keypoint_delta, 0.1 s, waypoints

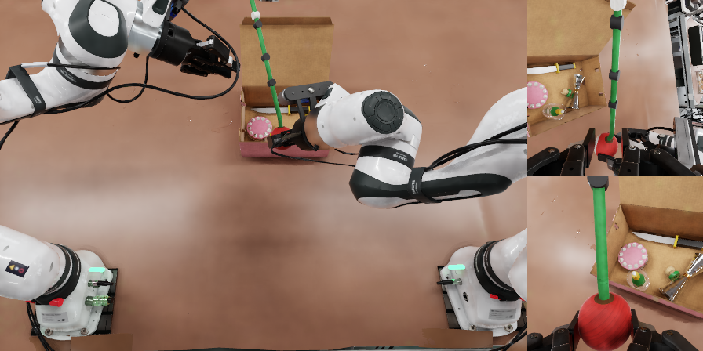R 35 801 415, -42 85 33, 88 29 37, 53. L -80 663 515, 78 63 3, 62 -76 -18, 32. Camera 1020, -1 93 37, 100 1 0

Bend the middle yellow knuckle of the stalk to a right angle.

R508473479577533512507497486 L462487567490515519492506494
